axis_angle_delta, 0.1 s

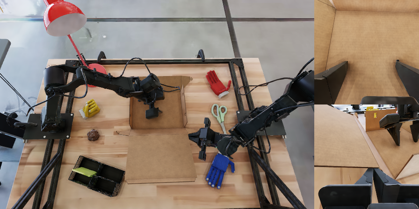R -73 -141 65, 24 86 -45, 96 -27 0, 0. L 110 -21 14, 1 -58 -82, -100 -2 0, 75. Camera -253 8 834, 40 -2 -92, -2 -100 1

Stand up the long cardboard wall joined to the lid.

right position: 1.4 0.0 0.5; rotation: 0.19 -0.69 -0.70 1.2
left position: -0.2 0.3 -0.8; rotation: 0.99 0.09 0.09 2.0; gripper: 7.6
